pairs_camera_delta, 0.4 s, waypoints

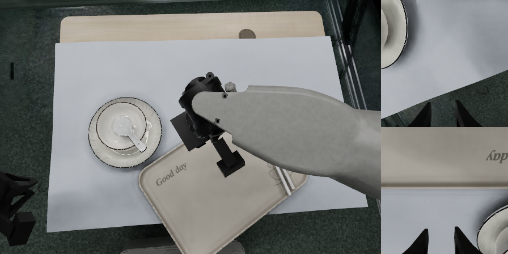R 24 1 549, 1 13 99, -86 51 -6, 24. L -314 117 505, 27 1 96, -43 90 11, 22. Camera 671, 7 -22 -97

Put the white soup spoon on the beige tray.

R: position x=-47 y=+11 z=-14 rotation rx=+0.0 ry=-3.0 rz=-1.5 grip=+6 | L: position x=+0 y=+1 z=+0 rotation rx=+0.0 ry=-0.1 rz=+0.1 grip=+1
